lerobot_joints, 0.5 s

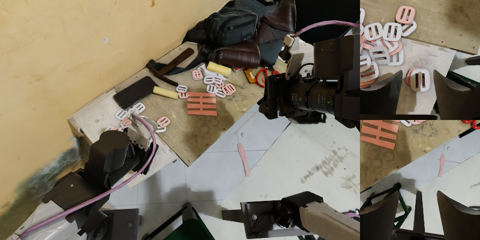R joints 11 64 64 -51 1 0, 268 -219 200, 62 10 -78, 18 -98 1, 61. L joints -33 42 17 -12 2 1, 203 131 66, 65 -46 -60, -58 -82 0, 50. Camera 25 56 619, 44 -5 -89, -5 -100 3
{"right_j1.pos": 11.3, "right_j2.pos": 63.6, "right_j3.pos": 64.0, "right_j4.pos": -51.4, "right_j5.pos": 1.2, "right_j6.pos": 0.3, "right_grip.pos": 70, "left_j1.pos": -33.0, "left_j2.pos": 42.3, "left_j3.pos": 17.3, "left_j4.pos": -12.2, "left_j5.pos": 1.9, "left_j6.pos": 1.0, "left_grip.pos": 58}

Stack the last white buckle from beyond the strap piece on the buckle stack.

{"right_j1.pos": 11.3, "right_j2.pos": 63.6, "right_j3.pos": 64.0, "right_j4.pos": -51.4, "right_j5.pos": 1.2, "right_j6.pos": 0.3, "right_grip.pos": 70, "left_j1.pos": -40.5, "left_j2.pos": 78.3, "left_j3.pos": 43.8, "left_j4.pos": -5.6, "left_j5.pos": -9.9, "left_j6.pos": -9.4, "left_grip.pos": 58}
